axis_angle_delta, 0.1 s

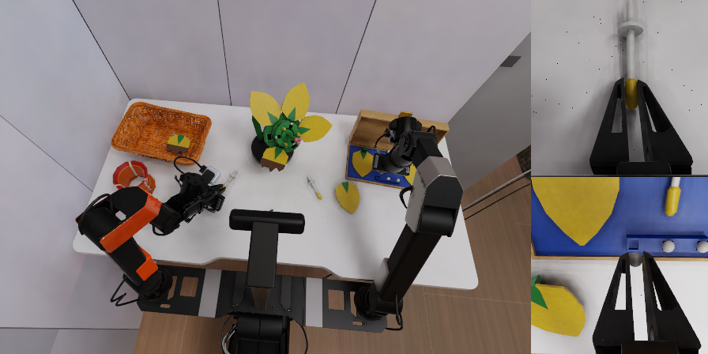R 379 -354 60, 24 -4 -97, -12 -99 1, 10. L 295 157 16, 67 -40 -63, -50 -86 1, 9. Camera -106 -4 889, 46 2 -89, 8 -100 1

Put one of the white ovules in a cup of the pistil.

right position: 0.0 0.0 0.0; gripper: 0.4
left position: 0.0 0.2 -0.1; gripper: 0.0
